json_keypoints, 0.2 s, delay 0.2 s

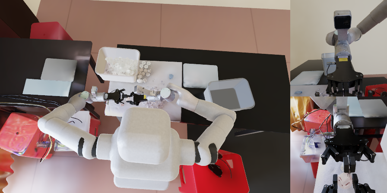R 305 110 136, 0 88 -47, 100 0 0, 28. L 311 130 169, 0 -97 26, -100 -1 0, 2. Camera -20 12 1219, 30 0 -95, 5 -100 2
{"right": {"points": [304.2, 3.7, 192.2, 280.9, 109.9, 136.0, 328.6, 109.7, 136.1]}, "left": {"points": [310.3, 245.6, 138.2, 299.7, 129.6, 169.0, 322.1, 129.7, 169.1]}}

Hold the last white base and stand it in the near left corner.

{"right": {"points": [304.2, 3.7, 192.1, 288.8, 109.8, 136.0, 320.8, 109.6, 136.0]}, "left": {"points": [310.4, 246.1, 134.8, 301.0, 130.1, 165.8, 321.0, 130.2, 165.8]}}
